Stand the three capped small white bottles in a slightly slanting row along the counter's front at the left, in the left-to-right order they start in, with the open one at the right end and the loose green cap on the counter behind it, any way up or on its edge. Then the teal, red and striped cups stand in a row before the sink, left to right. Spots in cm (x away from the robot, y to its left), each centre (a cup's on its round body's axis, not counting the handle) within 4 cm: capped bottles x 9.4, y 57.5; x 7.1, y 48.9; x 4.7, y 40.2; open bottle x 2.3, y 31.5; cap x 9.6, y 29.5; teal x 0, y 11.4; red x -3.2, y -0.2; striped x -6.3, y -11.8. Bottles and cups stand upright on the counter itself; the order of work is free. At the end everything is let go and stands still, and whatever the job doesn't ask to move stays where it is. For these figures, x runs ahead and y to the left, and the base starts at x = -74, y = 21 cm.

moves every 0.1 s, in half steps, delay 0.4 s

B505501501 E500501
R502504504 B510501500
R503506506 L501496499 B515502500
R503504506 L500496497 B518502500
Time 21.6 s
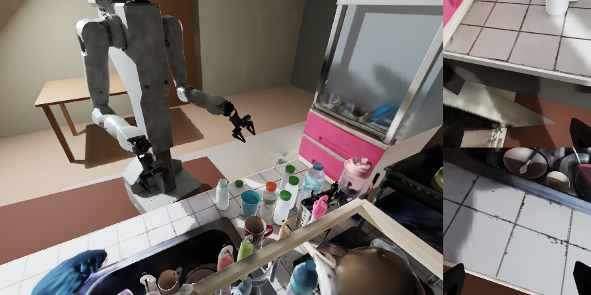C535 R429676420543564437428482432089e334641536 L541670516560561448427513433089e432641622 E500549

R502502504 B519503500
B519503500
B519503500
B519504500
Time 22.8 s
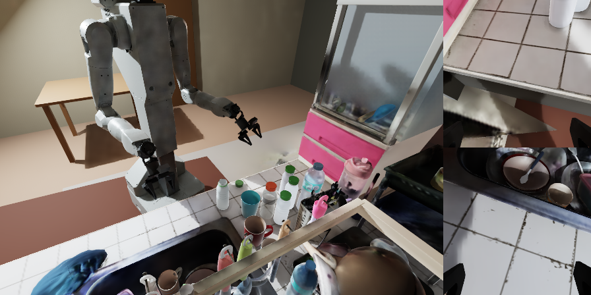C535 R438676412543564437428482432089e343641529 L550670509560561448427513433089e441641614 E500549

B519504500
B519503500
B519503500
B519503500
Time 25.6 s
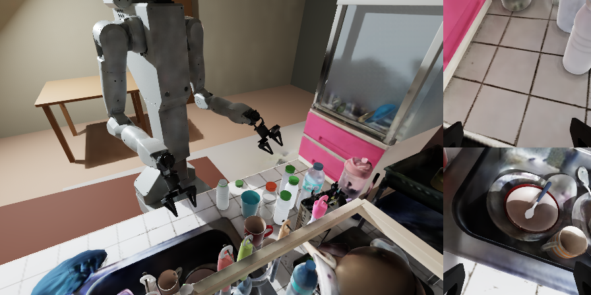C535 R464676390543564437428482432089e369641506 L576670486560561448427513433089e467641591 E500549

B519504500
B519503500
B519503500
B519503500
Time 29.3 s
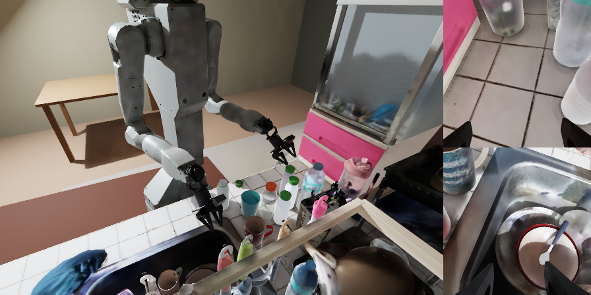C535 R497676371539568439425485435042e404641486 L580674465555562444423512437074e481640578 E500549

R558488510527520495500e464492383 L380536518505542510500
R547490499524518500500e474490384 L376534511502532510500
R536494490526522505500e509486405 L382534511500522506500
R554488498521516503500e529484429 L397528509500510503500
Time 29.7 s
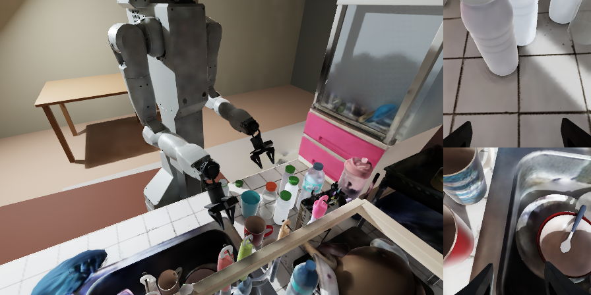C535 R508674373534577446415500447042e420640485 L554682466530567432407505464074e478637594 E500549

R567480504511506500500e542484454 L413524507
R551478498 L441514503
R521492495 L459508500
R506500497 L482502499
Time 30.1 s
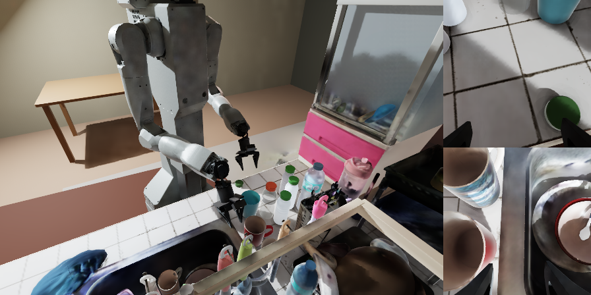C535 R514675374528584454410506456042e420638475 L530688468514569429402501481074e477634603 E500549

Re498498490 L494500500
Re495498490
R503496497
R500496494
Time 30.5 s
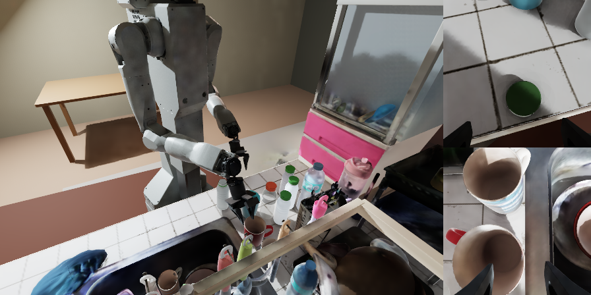C535 R522672375529584455411507456042e425637471 L522691469515569429402500480074e472633605 E500549

R500494494
R501496496
hold
hold
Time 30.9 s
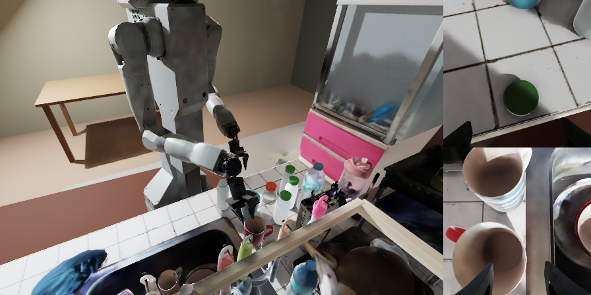C535 R522672375530584455411507455042e425637470 L522691469515569429402501480074e471633605 E500549

hold
hold
R499516499 L501518487
R500530497 L502536472
R498548496 L501554463
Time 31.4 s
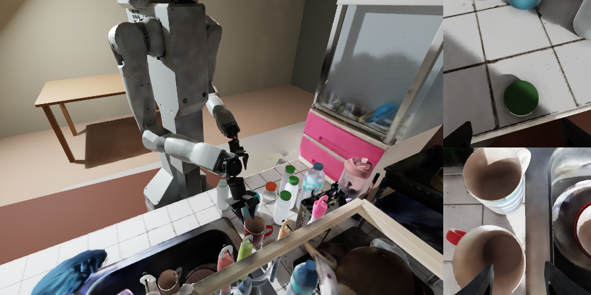C535 R522672375530584455411507455042e425637470 L522691469515569429402501480074e471633604 E500549

R500554494 L508550453
R501548493 L512540460
R500540492e490496475 L507532469
R501526493e490496475 L505522480
R500518492 L502516486
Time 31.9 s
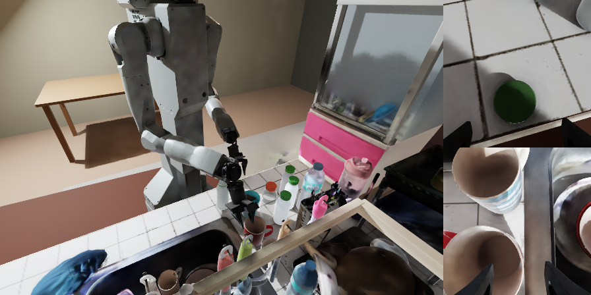C535 R522678374530584455411508456042e424637468 L521699465514569429402500480074e471635601 E500549

R498508493 L502506491
L503502494
hold
hold
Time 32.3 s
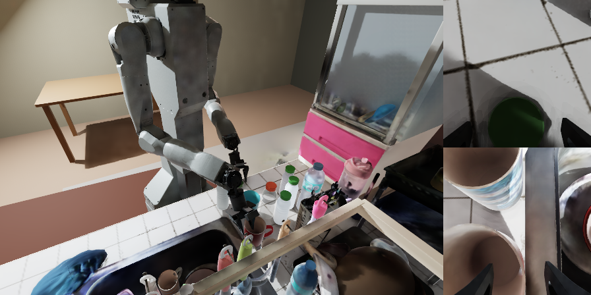C535 R522686373529584455411507456042e422636465 L522705460515569429402500480074e473637594 E500549

hold
hold
hold
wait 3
R500500500499502501460 L500500500500502500460
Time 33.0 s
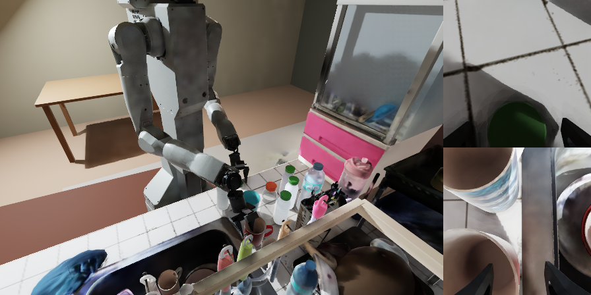C535 R522687372529584455411507456042e422636465 L522705459515569429402500480074e473637593 E500549

R500500500500502503460 L500500500500502500460
R501500501501500501474 L501498501500500500460
R500502500500500500492 L500500500500500500460
R499502501500500500492 L500500503500500500460
R499502501500500500492 L500500503500500500460
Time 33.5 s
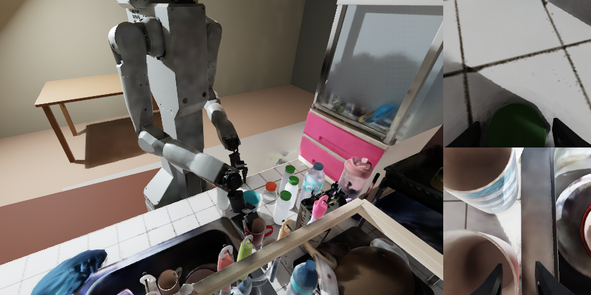C535 R523686372529584454410507456008e422636465 L522705458515569429402500480043e473637593 E500549

R501484501 L500490500
R501464501 L501478499
R493450513 L508466488
R491440519 L515462478
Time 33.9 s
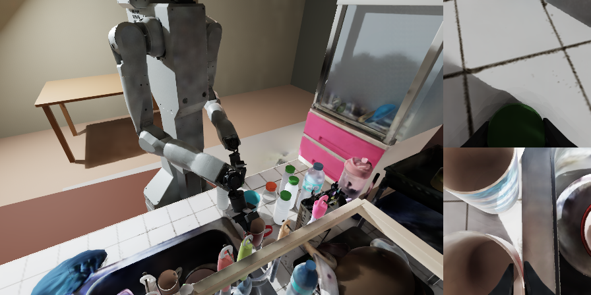C535 R523686372528584454410507456008e422636465 L522705458515569429402501480043e473637593 E500549

R456450530 L529476459500498500490
R421468539 L543484439499494501490
R387486543e393520546 L549490429497490500490
R367500544e377514545 L547492429497488500490
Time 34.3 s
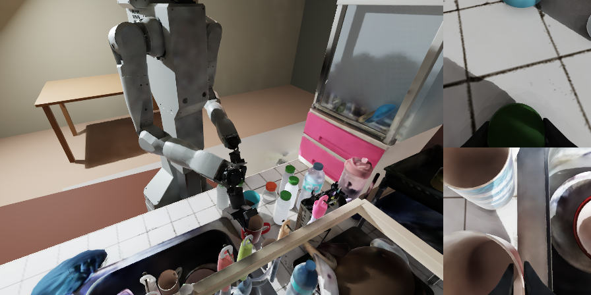C535 R520681374526585454410504456009e421637467 L522701457514569429402500480043e474638592 E500549

R369498545 L537496439500490500490
R375496550 L533498449500494500490
R378498559 L527504462
R375504567e361480554 L523514475
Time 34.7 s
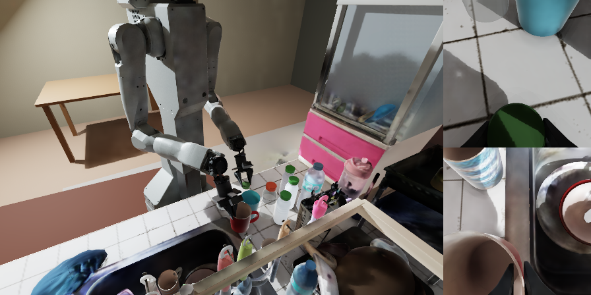C535 R503676383528585455411507456008e405640476 L532699446519568429403501475043e477640581 E500549

R373510568e353470550 L514518485
R365512564e346458546 L505520491
R379518557e361454538 L503516494
R395524555e375452532 L501512496
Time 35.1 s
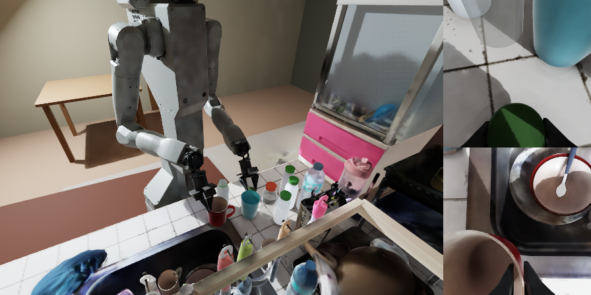C535 R484676391528585455410506456008e386639485 L537700439520569430404501473043e479641573 E500549

R420528543e404458518 L501508496
R443528526e432466506 L500506497
R472518510 L500506497
R490514502 L500506497
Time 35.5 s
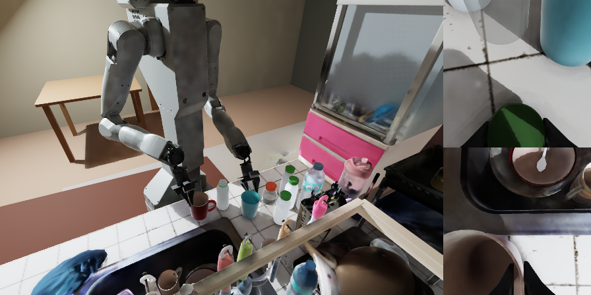C535 R464679401528584454410506456008e364634492 L538704438520569431404501473043e480641570 E500549

R497512500 L500506497
R497510500 L500504500
R500508500e488492481 L499504501
R500508500e486492479 L499504501
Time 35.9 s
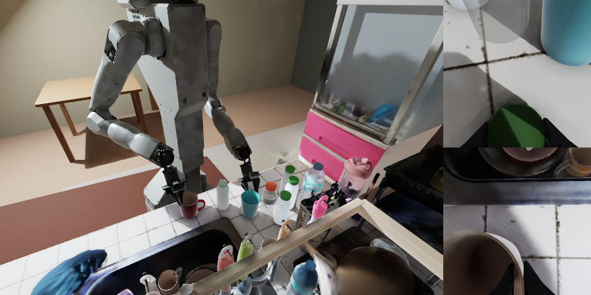C535 R454685406528585455410506456008e351628493 L538705437520568430404501473043e480641570 E500549

R497506497 L499504501
R496506499 L499504501
R497504500 L499504501
R497506500 L499504501
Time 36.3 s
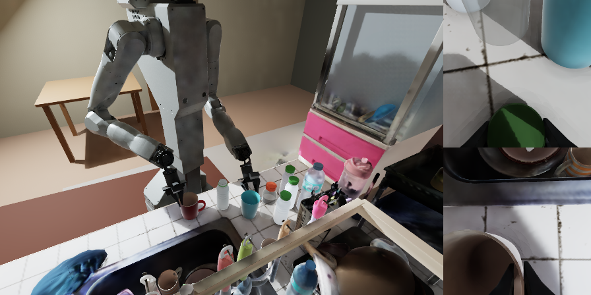C535 R454686406529584454410507456008e350627493 L538705437520568430404501473043e481641569 E500549

R497506500 L500504503
R497504500
R497504500
R497506500
R497504500501500501527 L501500501500500500530
R497504500501500501527 L501502501500500500530
R497504500501500501521 L501500501500500500526
L503498500500498500507
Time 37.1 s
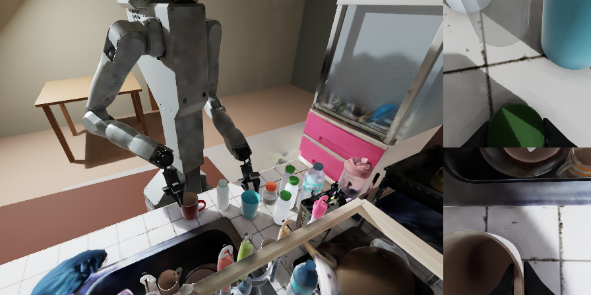C535 R454686406529584454411507455008e349627491 L538705436521568430404501473043e481641569 E500549

R501496501
R501496501 L504498501
L504498501
R497476503 L503486508
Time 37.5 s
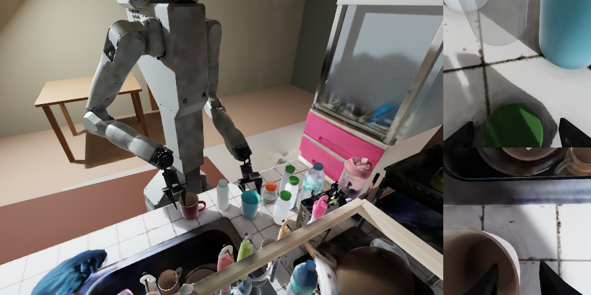C535 R454687405529584454410506456034e349627491 L537706436520568429404500473071e480641569 E500549

R497452506 L501474514
R503434506496494496500 L502450518
R506436511496488496500 L500438524
R510456512493476493500 L524424522499498499500
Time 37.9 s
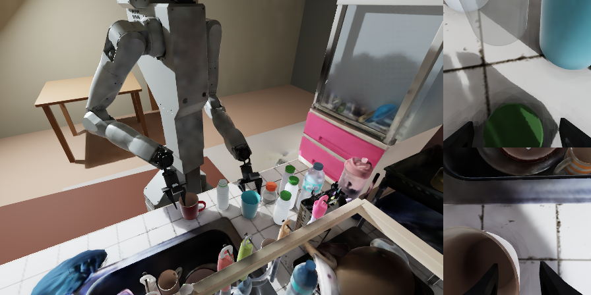C535 R454687406528585455411506456034e349627491 L538705436520568430404500472071e480641569 E500549

R519472509490468491500e435450426 L542414514497496497500
R523480510485460489500e427436400 L553412511493488496500
R532478513482450487500e432428394 L557412512488480495500
R542476520480442484500e442428392 L562416519486472495500
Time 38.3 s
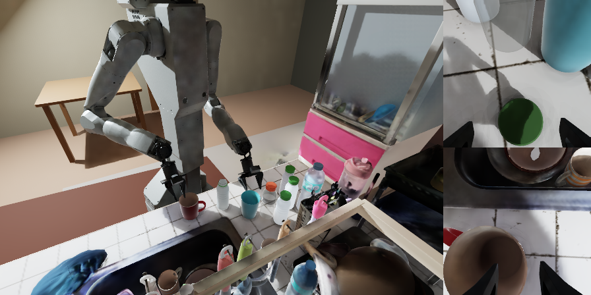C535 R456675407534583455414508450034e346624489 L539696440521569431404500471071e479641573 E500549

R546476524477438484500e453428392 L550420519484470496500
R554474528475434483500e470436394 L542426517486472498500
R558470523477434481500e486446397 L544426511489476498500
R569462523478440483500e508468412 L548432506491486498500
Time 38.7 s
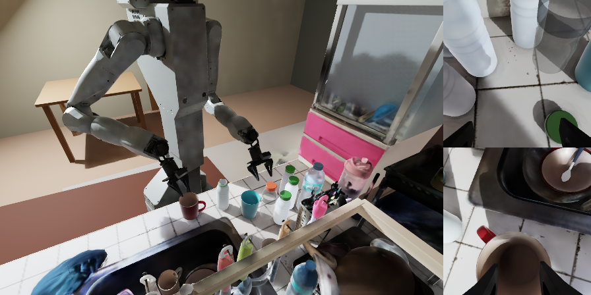C535 R463670411554574460432510427034e335614474 L556678445535564432410503457071e478641574 E500549

R576458518478452485500 L550438502494492497500e531502490
R583454522487472488500 L541444497e541502497
R579456526493488493500 L538446500
R560464520497496497500 L526460502
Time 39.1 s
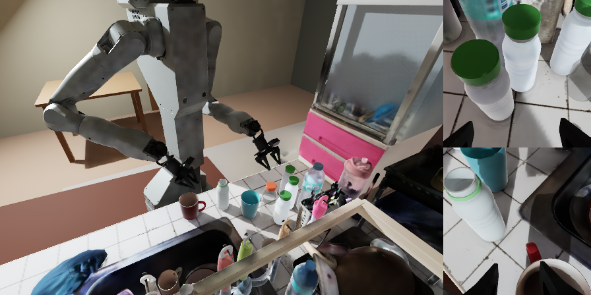C535 R474666419575563480471504404034e332606458 L565666450547559435419501442071e474641571 E500549

R546468521 L514472499
R523482508 L503482494
R508492500 L498486493
L497490494
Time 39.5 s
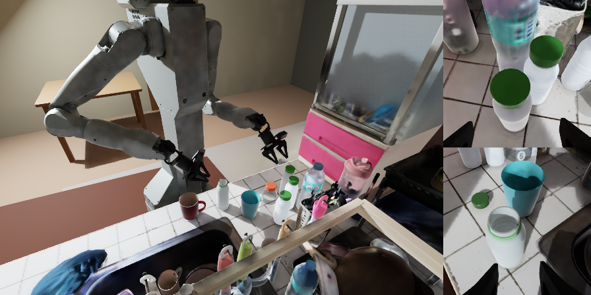C535 R486661423580558486484499401034e337608451 L571659450549559436420501440071e478641570 E500549

L497490494
L498492496
L500496497
hold
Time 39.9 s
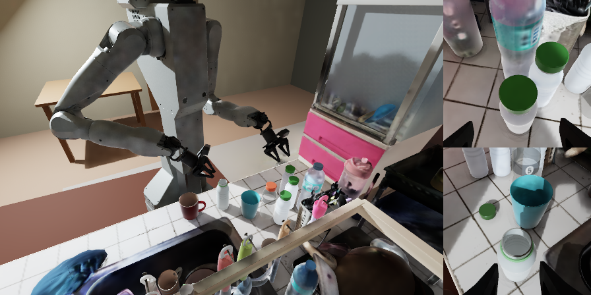C535 R490658425581558487484499401034e341611452 L573657451549559435420501440071e479641569 E500549

hold
hold
R511512500500500497535 L507512490
R523526499500500497535 L515522481
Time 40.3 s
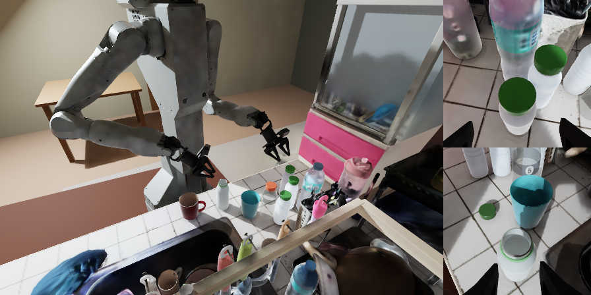C535 R490658425581558487484499401034e341611452 L573656450549558435420501440071e480641569 E500549

R537540496500500500521 L521536471
R545546492 L524544465
R545538490 L521542465499502501500
R538530489 L517534470e528498482
R528520493 L512524478
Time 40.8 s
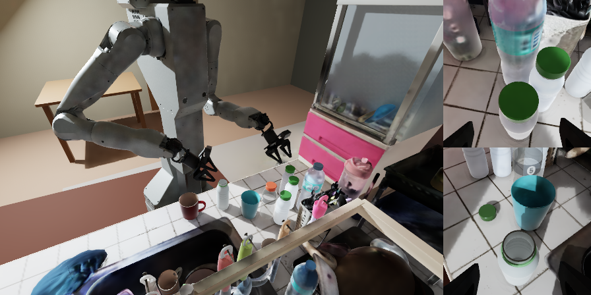C535 R494662426581558487485499401068e344614452 L576659448549558435420501440071e482641567 E500549

R520516494 L511516485
R511508497 L508508494
R504504498 L503504500
hold
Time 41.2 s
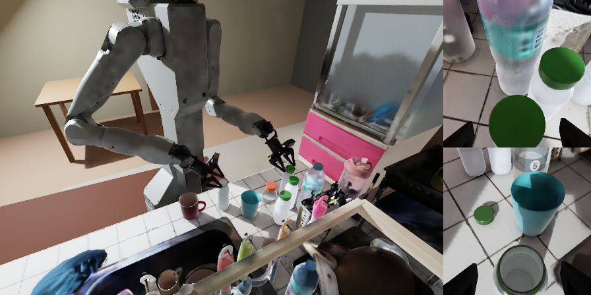C535 R500669424581558487485499401068e351619453 L578666442548558434419499441071e485641563 E500549

hold
hold
hold
hold
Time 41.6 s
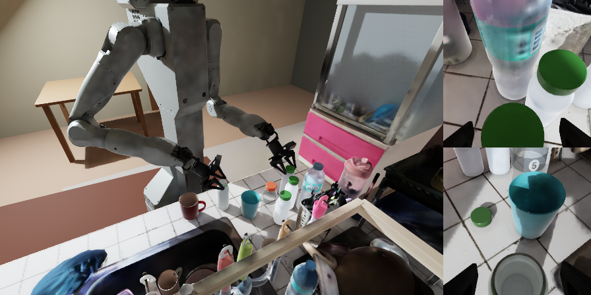C535 R502670424581557487485499401068e353621453 L579667440548558434419499441071e487641562 E500549

hold
R500500500501500499460 L500500500500500500460
R500500500501500499461 L500500500500500500460
R499500499500502500475 L500500500500500500460
R499500499499502501493 L500500500500500500460
R499500501500500500495 L500500500500500500460
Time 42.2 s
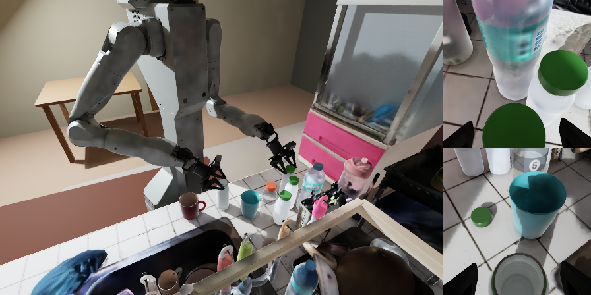C535 R502670424581557487485499401061e353621453 L579667440548558434419500441064e487641562 E500549

R500500500500500500495 L500500500500500500460
R500500500500500500495
R503482503500500500505 L503484506
R506464505 L503468511
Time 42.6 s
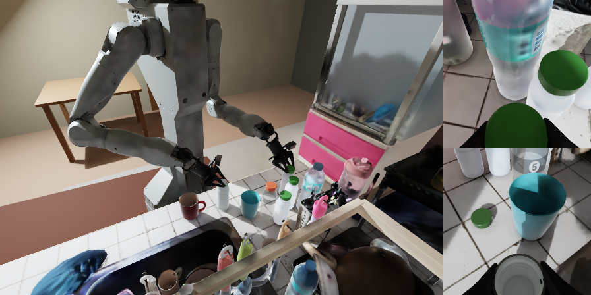C535 R502670424581557487484499401034e353621453 L579667440548558434419500441044e487641562 E500549

R527460530 L510466545
R546464550 L520472578
R571478582503492497500 L529494616503494500490
R586484598501488496500 L528508629504492501490
R589488587500490497500 L522512618503492500490
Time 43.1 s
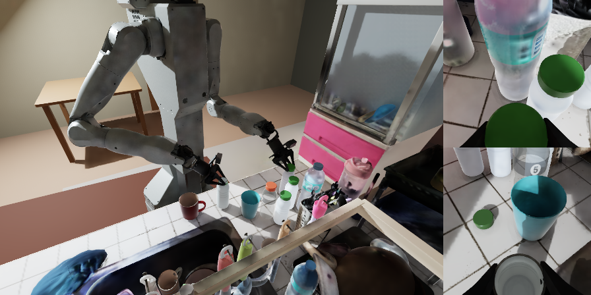C535 R503667425580558486484499401034e354621454 L580663441548557433419500441044e487641564 E500549

R587488577500492497500 L522508607503490500490
R573496556e568534530 L515506584501494501490
R564500542500498497500e559526527 L511504567499496501490e495490553
R545512528 L508512545
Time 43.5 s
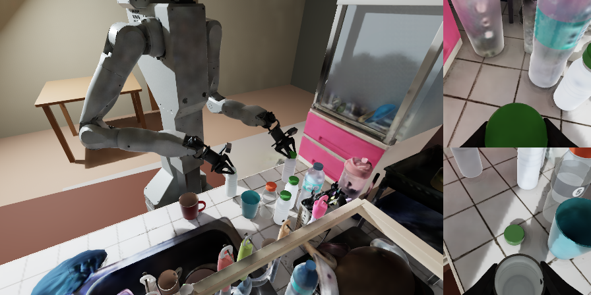C535 R515665441581558491489500401034e363627458 L587660462551557436422500438044e486641576 E500549

R530522517 L508520532
R516524504 L505524518
R508518500 L502524510
R506512500 L500518506
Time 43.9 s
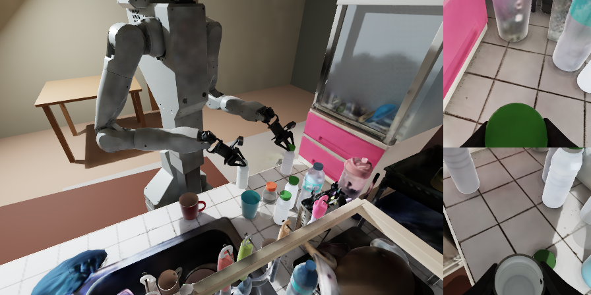C535 R530665454582557494493500400034e375633463 L590662479554557438425499434044e483639587 E500549

R504510498 L499514504
R503510500 L499512501
R503508500 L499512501
R503508500 L499508501
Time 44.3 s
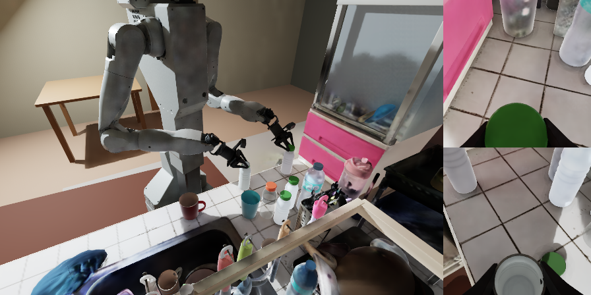C535 R531669454582557494493500400034e378634464 L591665481554557438425500434044e483638590 E500549

R500508500 L497504500
R500506500
R497508500
R497508500
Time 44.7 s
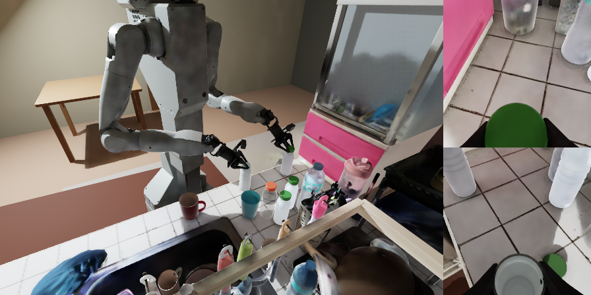C535 R532670454583556493492500400034e378635464 L591667482554557438425500434044e483638590 E500549

R499506499
R497506500
R497504500
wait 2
R499502501500500500528 L500500500500500500530
R499502501500500500528 L500500500500500500530
R499502501501500501518 L500500500500500500526
L500500500500500500507
R504490498
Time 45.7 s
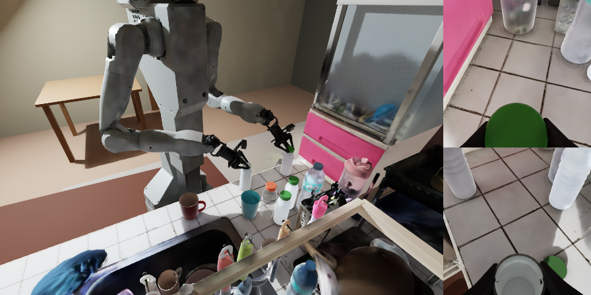C535 R532670454583556493492499400044e379635464 L591667482554557438425500434046e483638590 E500549

R504492498
R503494500
R490480499 L491480510
R476466500 L481462521
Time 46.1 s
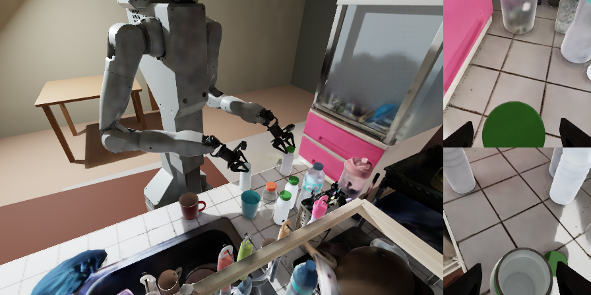C535 R531672454582557494492499400061e378635464 L591667482554557438425500434072e483638591 E500549

R466448496 L479442511
R463440490499500504500 L483432495
R482448470499508516500 L479448443500504500500
R503460449501518525500 L474464398499508499500e532512445
R523478434503524532500 L464480361499512499500e535516421
R531488428503526535500e587478387 L464488359497510500500
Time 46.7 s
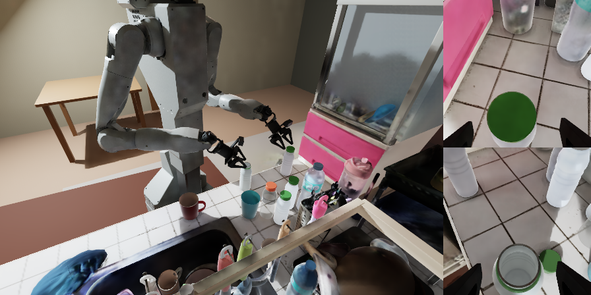C535 R527664454582557494493500400061e376634464 L587661484554558439425500434072e481638592 E500549

R535514421503524532500e582448331 L469494363
R525538393500524541500e583426302 L464494361497504500500
R519552360495526538500e579424320 L466490380
R523556356496522534500e575424338 L474488401
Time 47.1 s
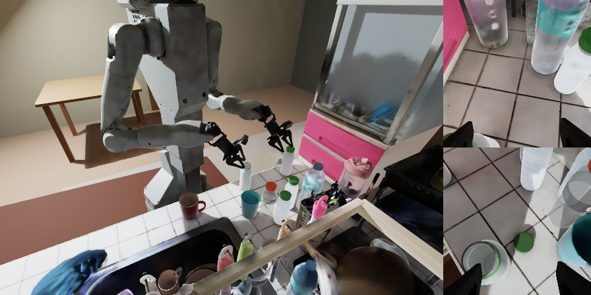C535 R528658443567572484478498403061e383634461 L580656462549558436420501440072e485640581 E500549

R521548370495516526500e562426359 L487488434
R513538382495514520500e547430378 L489488452
R508520402495510512500e531444409 L493490475e511498485
R504506428495508506500e519462441 L498494487e513500498
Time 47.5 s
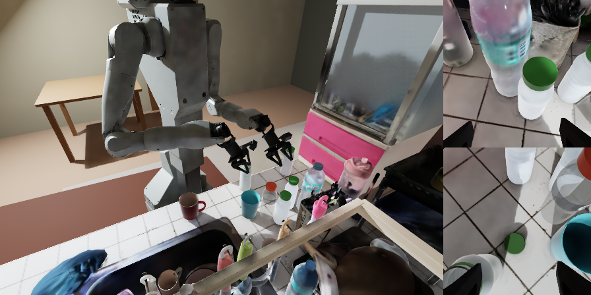C535 R531663436557580482473498404061e392629445 L573657439548558434419501442072e486641565 E500549

R504494457496504502500 L500496494
R501496490 L506496500
R502502510 L504496501
R500500506 L506496500
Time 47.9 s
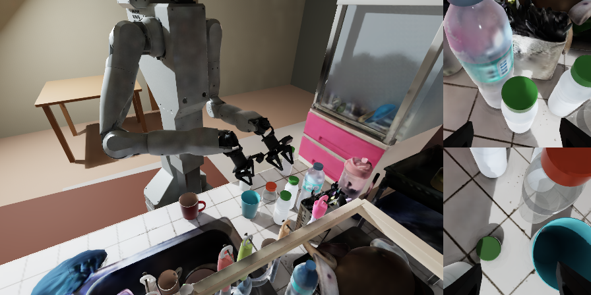C535 R533669424550584479469495405061e397623432 L571656433548558434419500441072e486641559 E500549

L504496501
L503496500
hold
hold
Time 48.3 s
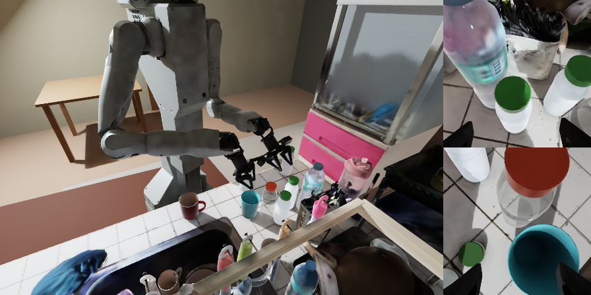C535 R533668420549584477467493406061e398620429 L570656432547558434419500442072e487641559 E500549

hold
R503516503500500500481 L509512490
R507532501500500500481 L516524479
R510548501499500501491e518486481 L523538469
R511556497e520482475 L525544461
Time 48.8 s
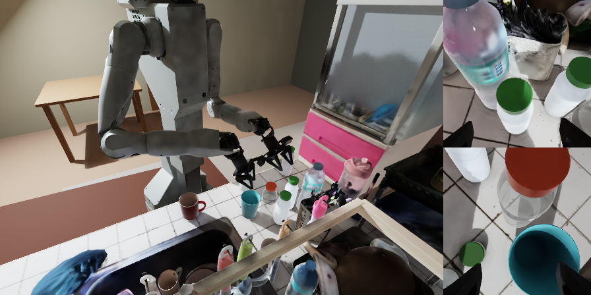C535 R533668420549584477467493406061e398620429 L571655432548558434419500441072e488641558 E500549

R515538484 L521542462
R514526470 L517532470
R508522486 L510522477e524496489
R506520500e513486482 L505516480e522496493
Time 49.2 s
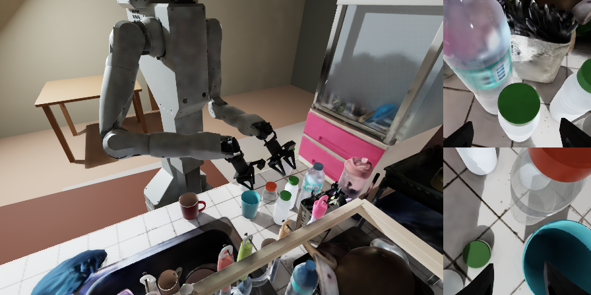C535 R534677424549585479469495405041e399620429 L575661429549558435419501441072e490641555 E500549

R504510498e509484481 L499508486
R505496486 L503504500
R506488476
R502494486
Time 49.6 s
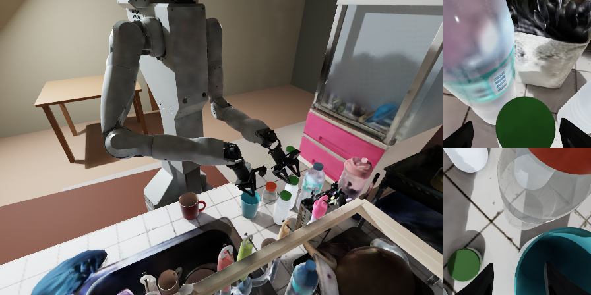C535 R535683421549584477468493406041e402619427 L579667424548558435419500441072e494640551 E500549

R500498492
R500500494
R500500494
hold
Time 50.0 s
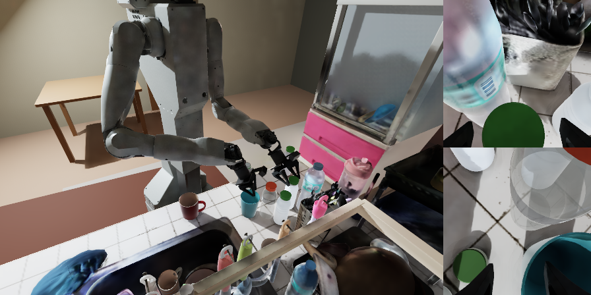C535 R536683422549584478468494405041e403618425 L578668422548558434419500441072e495640551 E500549

hold
hold
R500498500500500500460 L500500500500498500460
R500500500500500500460 L500500500500498500460
